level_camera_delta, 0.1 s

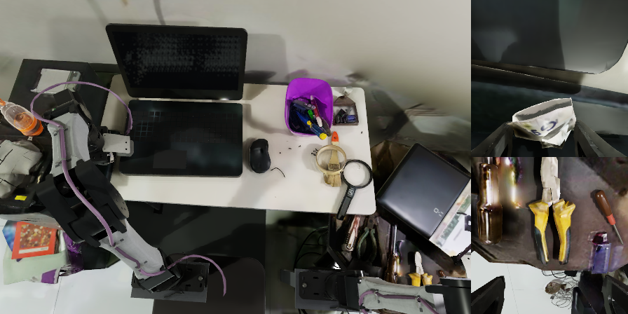R 595 853 -80, -1 100 0, 100 1 -7, 72. L -383 813 290, -11 99 -2, 13 0 -99, 44. Camera 1003, 1 94 33, 100 -1 0

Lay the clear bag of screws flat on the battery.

R500500500500500500501 L498502499499499500496
